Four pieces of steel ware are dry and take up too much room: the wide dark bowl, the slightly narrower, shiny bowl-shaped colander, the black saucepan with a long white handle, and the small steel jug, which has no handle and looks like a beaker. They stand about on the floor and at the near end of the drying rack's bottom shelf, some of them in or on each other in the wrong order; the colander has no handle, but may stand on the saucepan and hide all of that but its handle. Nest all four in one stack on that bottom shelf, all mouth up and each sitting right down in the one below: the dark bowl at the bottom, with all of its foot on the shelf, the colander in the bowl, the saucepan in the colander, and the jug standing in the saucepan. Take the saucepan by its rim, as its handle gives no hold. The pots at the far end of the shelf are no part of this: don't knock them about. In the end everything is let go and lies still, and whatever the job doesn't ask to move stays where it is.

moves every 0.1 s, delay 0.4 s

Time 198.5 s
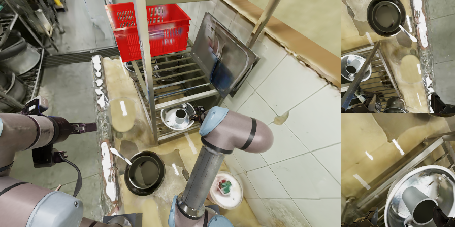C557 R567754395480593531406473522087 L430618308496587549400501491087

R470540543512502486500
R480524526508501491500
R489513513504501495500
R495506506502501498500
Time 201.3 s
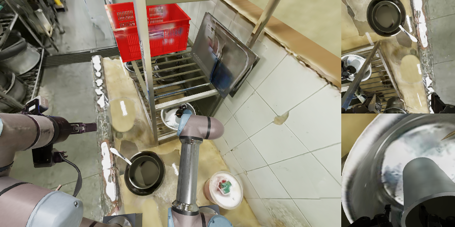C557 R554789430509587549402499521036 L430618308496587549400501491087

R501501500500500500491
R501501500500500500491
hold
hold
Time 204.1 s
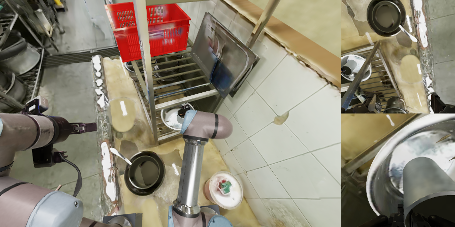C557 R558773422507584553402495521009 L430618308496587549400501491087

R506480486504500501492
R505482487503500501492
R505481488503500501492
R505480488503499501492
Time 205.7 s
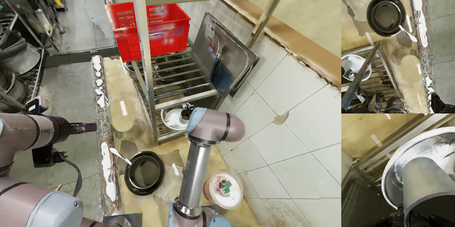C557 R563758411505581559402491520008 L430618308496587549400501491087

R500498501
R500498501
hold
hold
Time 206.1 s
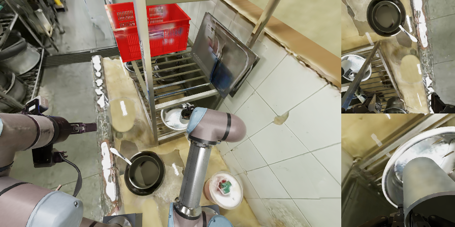C557 R563757410505581559402491520008 L430618308496587549400501491087

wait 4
R509497493499504501492
R531487473496515502492
R558476445491530504492
R579467418488542505492
R567472428489536504492
R566471420489537503492
R551476430491531502492
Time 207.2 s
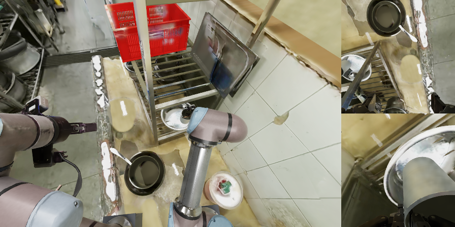C557 R567754408508581558404491527008 L430618308496587549400501491087

R536483448494523501492
R523489465496515500492
R512495480498508500492
R506498490499504500492
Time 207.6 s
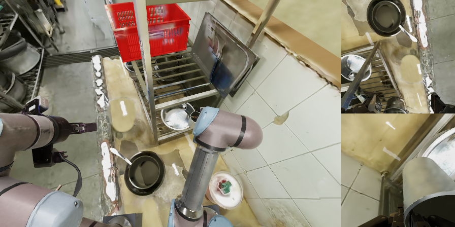C557 R582747392520586546416491553008 L430618308496587549400501491087

R503500495
R501500497
R501501498
hold
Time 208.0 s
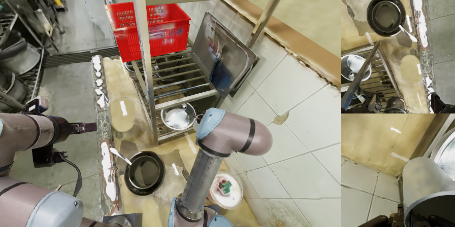C557 R590744382527588539425493566008 L430618308496587549400501491087

hold
R502506500499502500492
R507521504499507501492
R514545508498514501492
R521574512496522501492
R526601512496529501492
R529625508496535500492
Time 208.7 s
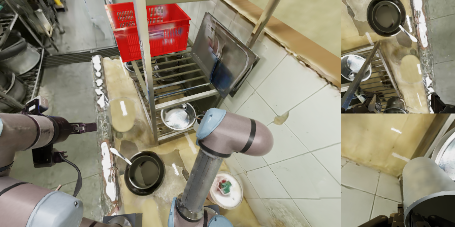C557 R590744381527588539426493567008 L430618308496587549400501491087

R523604504497529499492
R522615496497531498492
R520622488498532497492
R518631480499534495492
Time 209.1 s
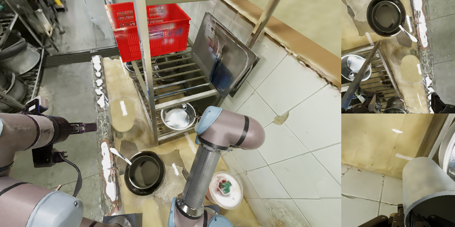C557 R595759384532589532438494578008 L430618308496587549400501491087

R513604481499527496492
R510599476500525495492
R507586475500521495492
R505570477500517496492
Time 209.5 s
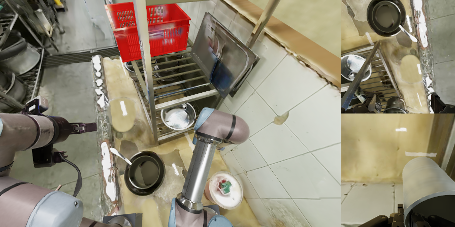C557 R601786384540589520461497592008 L430618308496587549400501491087

R503550483500512497492
R502531488500507498492
R500518493500504499492
R500510496
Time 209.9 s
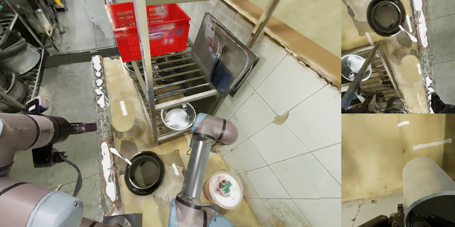C557 R604813379548587510484498599008 L430618308496587549400501491087

R499505497
R499503498
R499502498
R499502498
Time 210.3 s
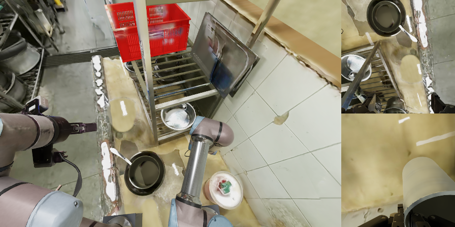C557 R605820376549587507489498599008 L430618308496587549400501491087

R499502499
R499502499
R499502499
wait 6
R500506500500501500492
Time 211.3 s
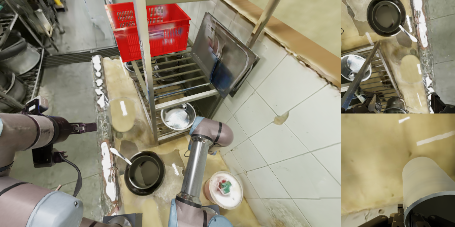C557 R605821376550587507490498599008 L430618308496587549400501491087

R500512499500503500492
R500515499500504500492
R500519499500504500492
R500521499500503500492
R500520500
R500517500
R500513500
R500510500
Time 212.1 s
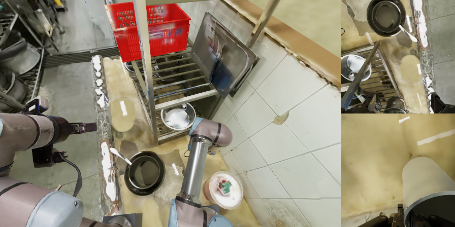C557 R605824376550587505493498600008 L430618308496587549400501491087

R501508500
R501506500
R501505500
R500504500500501500520
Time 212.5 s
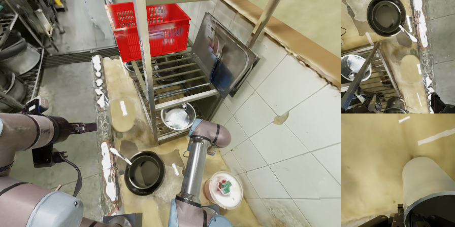C557 R605829376550587505494498600008 L430618308496587549400501491087

R500503500500501500520
R500502500500501500520
R500500500500500500520
R497495500500500500513
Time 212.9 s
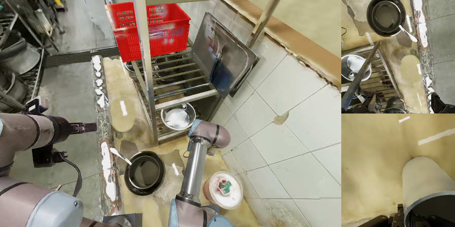C557 R605830376550587505494498600008 L430618308496587549400501491087

R494489499
R491484499
R493484501
R492483500
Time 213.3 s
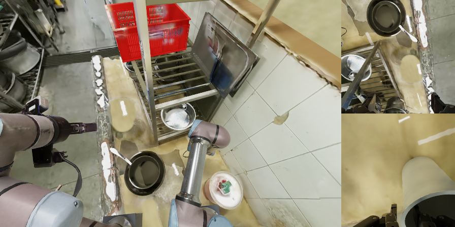C557 R605831376550587504495498600028 L430618308496587549400501491087

R491482500
R490480500
R492483500
R492482500500500500533
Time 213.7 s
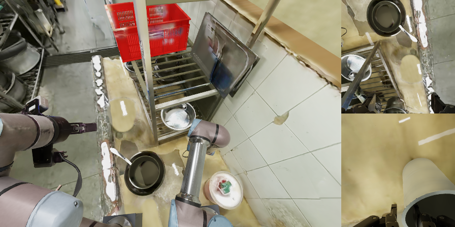C557 R603828375550587504495498600028 L430618308496587549400501491087

R491481500500500500533
R490479500500500500533
R492483501500500500533
R494487501500500500522
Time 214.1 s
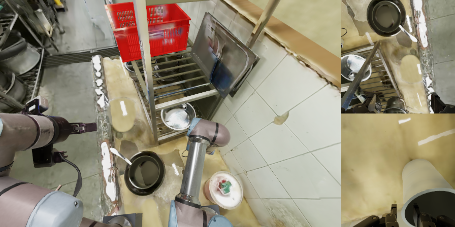C557 R601824375550587504495498600028 L430618308496587549400501491087

R497492501500500500506
R499495501
R500496501
R500497501
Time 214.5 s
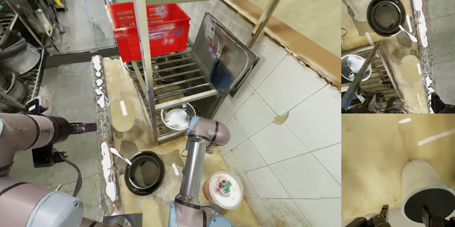C557 R598820375550587504495498600061 L430618308496587549400501491087

R500498501
hold
hold
hold
